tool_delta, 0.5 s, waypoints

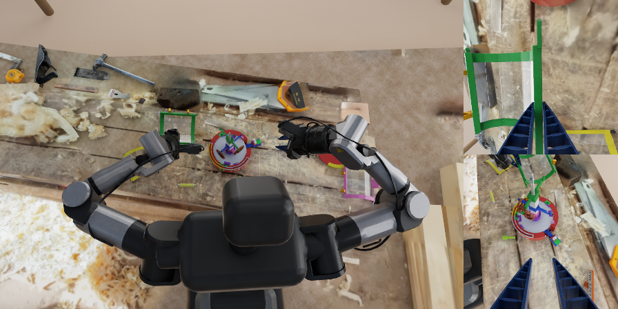R 180 1010 364, -55 80 23, 35 -2 94, 28. L -222 1177 422, 7 90 43, -7 43 -90, 10. Camera 1271, 1 95 30, 100 -1 0

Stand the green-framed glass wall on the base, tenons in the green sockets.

R500500500500500500501 L491504474501509562490
